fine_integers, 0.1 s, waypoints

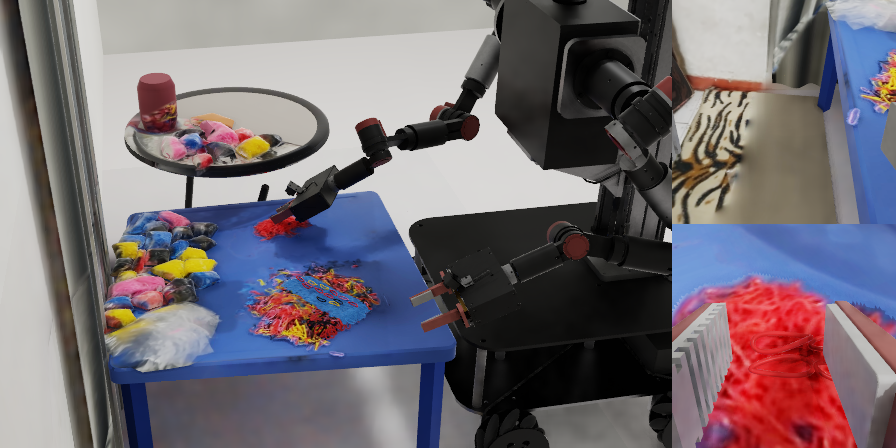R 567 -188 36, 73 -34 -59, -43 -90 0, 32. L 390 397 141, 93 -1 -37, -1 -100 1, 70. Camera 810 1720 1118, -17 -85 -50, -98 19 0
56714,-18827,3641,25742,-5779,13043,3150,39018,39682,14112,25924,-81,17542,7000

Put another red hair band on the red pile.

56712,-18101,4775,25782,-5588,13081,3170,39012,39687,14118,25925,-69,17531,7000
